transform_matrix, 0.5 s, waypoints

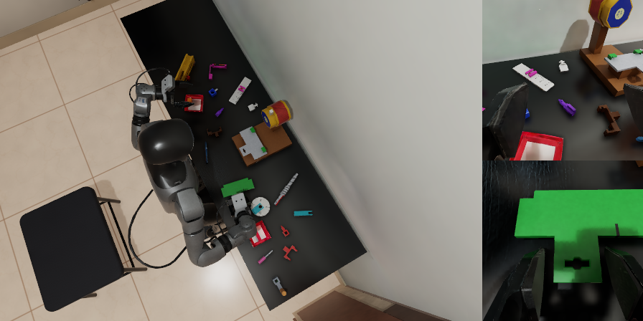R 156 -135 14, 10 76 -64, 99 -14 -1, 50. L 164 286 176, 91 -34 -23, -33 -94 8, 80. Camera 87 -322 1257, 12 25 -96, 90 -44 0
right matrix: 0.092 0.991 0.100 0.156 0.634 -0.136 0.762 -0.135 0.768 -0.007 -0.640 0.014; gripper: 0.050
left matrix: 0.243 -0.332 0.911 0.164 -0.008 -0.940 -0.341 0.286 0.970 0.075 -0.231 0.176; gripper: 0.080

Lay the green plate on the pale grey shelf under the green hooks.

right matrix: 0.094 0.990 0.104 0.157 0.637 -0.141 0.758 -0.135 0.765 -0.005 -0.644 0.013; gripper: 0.000
